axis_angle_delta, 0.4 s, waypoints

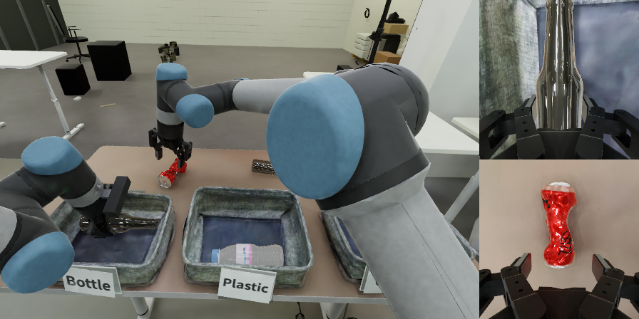R 591 216 100, 6 16 -98, -35 -92 -18, 70. L 389 330 38, 31 0 -95, -95 2 -31, 49. Camera -59 9 552, 83 -2 -56, -1 -100 2

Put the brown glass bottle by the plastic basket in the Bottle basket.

right position: -0.1 0.2 -0.6; rotation: 0.11 0.02 0.99 0.5; gripper: 7.6
left position: 0.0 0.0 0.0; gripper: 6.2
